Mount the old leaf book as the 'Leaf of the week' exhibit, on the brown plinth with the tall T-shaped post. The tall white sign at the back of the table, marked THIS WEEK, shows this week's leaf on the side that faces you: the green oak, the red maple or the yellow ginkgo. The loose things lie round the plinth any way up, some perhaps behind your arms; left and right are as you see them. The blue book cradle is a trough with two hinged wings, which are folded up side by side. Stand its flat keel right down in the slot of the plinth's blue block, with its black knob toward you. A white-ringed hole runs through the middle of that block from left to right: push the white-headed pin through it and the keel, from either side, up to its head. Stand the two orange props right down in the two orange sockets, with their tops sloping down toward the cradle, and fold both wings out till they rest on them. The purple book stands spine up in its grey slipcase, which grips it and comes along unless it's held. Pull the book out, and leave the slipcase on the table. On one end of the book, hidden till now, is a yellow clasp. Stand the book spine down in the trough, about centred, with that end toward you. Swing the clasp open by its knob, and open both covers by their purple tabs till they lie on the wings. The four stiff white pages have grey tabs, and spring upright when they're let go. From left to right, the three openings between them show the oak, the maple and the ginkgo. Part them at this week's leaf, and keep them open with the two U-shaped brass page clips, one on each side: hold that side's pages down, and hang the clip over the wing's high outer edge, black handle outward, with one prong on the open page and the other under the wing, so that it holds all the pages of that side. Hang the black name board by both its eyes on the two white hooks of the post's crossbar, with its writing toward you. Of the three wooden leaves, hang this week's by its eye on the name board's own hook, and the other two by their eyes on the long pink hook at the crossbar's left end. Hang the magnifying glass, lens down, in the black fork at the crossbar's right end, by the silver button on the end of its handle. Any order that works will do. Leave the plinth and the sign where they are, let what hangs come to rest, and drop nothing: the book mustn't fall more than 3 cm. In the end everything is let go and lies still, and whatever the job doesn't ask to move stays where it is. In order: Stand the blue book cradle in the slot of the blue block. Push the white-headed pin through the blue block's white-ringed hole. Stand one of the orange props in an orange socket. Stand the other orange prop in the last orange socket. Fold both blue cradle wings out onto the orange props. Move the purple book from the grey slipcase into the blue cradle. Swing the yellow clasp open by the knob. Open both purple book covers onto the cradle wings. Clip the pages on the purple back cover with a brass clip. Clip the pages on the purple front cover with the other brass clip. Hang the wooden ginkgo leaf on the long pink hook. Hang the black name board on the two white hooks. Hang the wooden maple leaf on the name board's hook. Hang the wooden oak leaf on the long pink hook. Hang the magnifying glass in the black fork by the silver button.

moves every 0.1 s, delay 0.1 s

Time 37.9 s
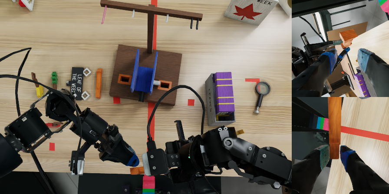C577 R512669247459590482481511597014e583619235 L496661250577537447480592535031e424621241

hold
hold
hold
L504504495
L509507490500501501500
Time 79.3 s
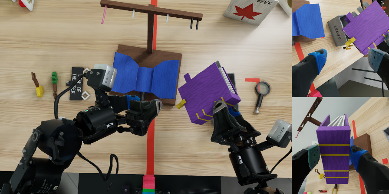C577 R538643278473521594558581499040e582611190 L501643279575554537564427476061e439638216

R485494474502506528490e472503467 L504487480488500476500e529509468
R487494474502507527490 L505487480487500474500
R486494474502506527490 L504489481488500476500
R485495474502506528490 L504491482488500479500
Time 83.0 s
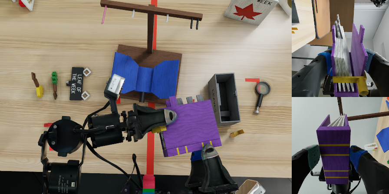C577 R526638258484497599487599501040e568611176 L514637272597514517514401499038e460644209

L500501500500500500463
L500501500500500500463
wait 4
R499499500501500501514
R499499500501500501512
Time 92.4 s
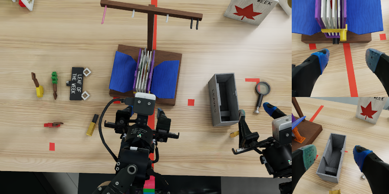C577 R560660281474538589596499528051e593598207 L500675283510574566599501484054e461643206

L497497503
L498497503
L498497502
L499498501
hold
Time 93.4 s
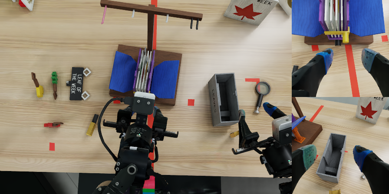C577 R560660281475538589596499528051e593598207 L499674284508573567599503485029e461643206

hold
hold
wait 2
L500505505
L500509510
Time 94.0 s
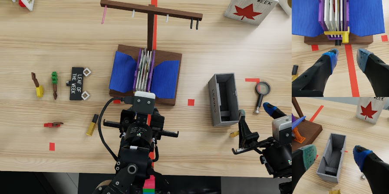C577 R560660281475538589596499528051e593598207 L499674285508573568599503485028e461643207

L500512512500499500500
L502513511
L502510508
L501508506
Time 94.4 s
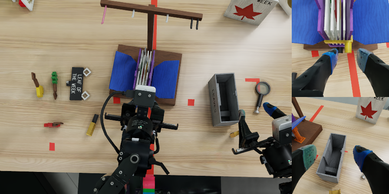C577 R560660281475538589596499528051e593598207 L499677290507573568599504486028e462644210

L501504503
L501502500
L502502499
L502502499
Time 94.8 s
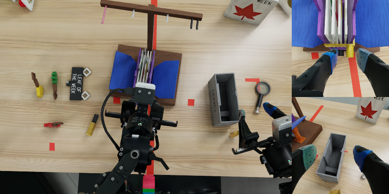C577 R560660281475538589596499528051e593598207 L499678291506573568599505486028e463644211

L502502499
L502501499
hold
L500501500499499499472
L500500500499500500472
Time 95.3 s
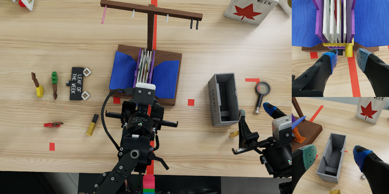C577 R560660281475538589596499528051e593598207 L499679290507573568599503486014e463644211

L500500500500500500486
L500500500500500500491
L500500499500500500491
L500500499500500500491
L499500498500505500491
L499500497500509500491
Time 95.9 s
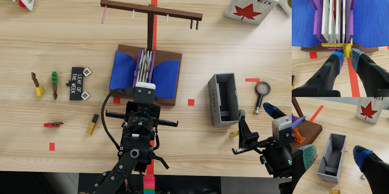C577 R560660281475538589596499528051e593598207 L499679290509573567599503484010e461644211

L497501495500518500491
L496500493500525500491
L493500493499528500491e459493509
L493500493499529501491e461490512
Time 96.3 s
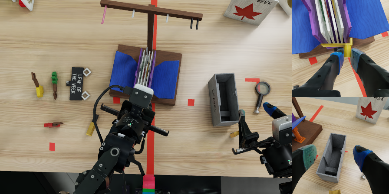C577 R560660281475538589596499528051e593598207 L498678288531573561588501453010e450642213

L491500495500528501491
L491500495500528501491
L490500497500528501491
L489500498500528501491
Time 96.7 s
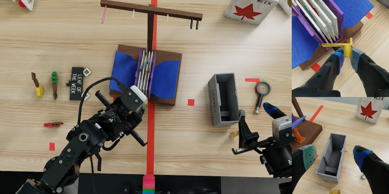C577 R560660281475538589596499528051e593598207 L496678286553573542561502421010e438638219

L489500500501526500491
L490500501501524500491
L494500501500516500491
L496499502500510500491e488486519
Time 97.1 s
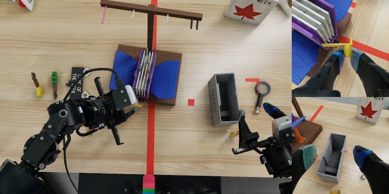C577 R560660281475538589596499528051e593598207 L493678286564573524532503405010e432634227

L499499501500505500491e489488514
L498499502
hold
hold
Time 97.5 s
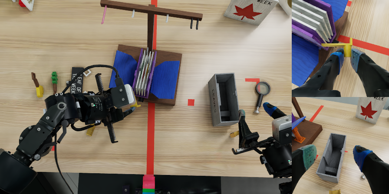C577 R560660281475538589596499528051e593598207 L492678286565573520527502404010e430631231

hold
L500499501500499499514
L500499501500499500514
L500500500500500500510
hold
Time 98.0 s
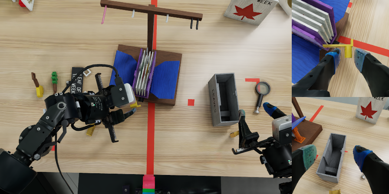C577 R560660281475538589596499528051e593598207 L493678287565573521528502404022e429631231

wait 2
L496497499
L492493498
L487486495500499500500
L484480495500498499500e477477498
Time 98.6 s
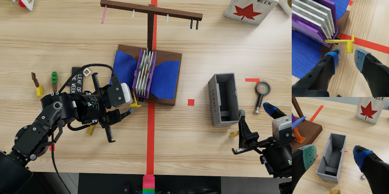C577 R560660281475538589596499528051e593598207 L489675286565573521528503404022e426629230

L491482499501490499500e480480496
L500486503502484499500
L511487504503480496500
L511491505502477496500
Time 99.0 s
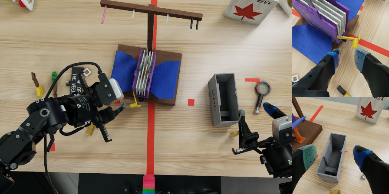C577 R560660281475538589596499528051e593598207 L487669288559571537549505413022e422625227

L512490507503475496500
L513490508504476497500
L512490507504476497500
L512489508503476497500
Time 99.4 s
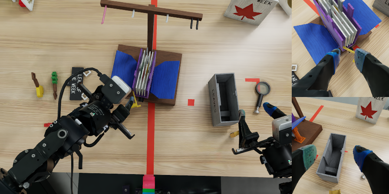C577 R560660281475538589596499528051e593598207 L490665292543567561578506438022e428631224

L512490507503476496500
L513490507504476496500
L512492506503477497500
L512492506502479497500e546520491
